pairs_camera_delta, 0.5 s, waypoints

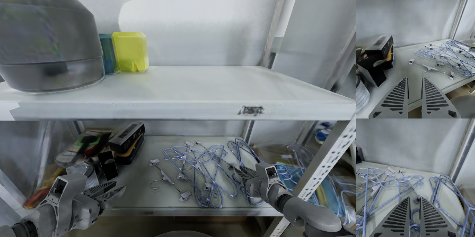R 285 239 675, -17 -7 98, 97 -18 16, 24. L -212 240 502, 32 7 94, 93 18 -33, 35. Base. Camera 617, 0 -87 -50

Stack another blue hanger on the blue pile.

R: position x=-36 y=+4 z=-14 rotation rx=-4.1 ry=-10.7 rz=-3.1 grip=+2 | L: grip=+1 | base forward=+0 left=+0 turn_left=+0.0
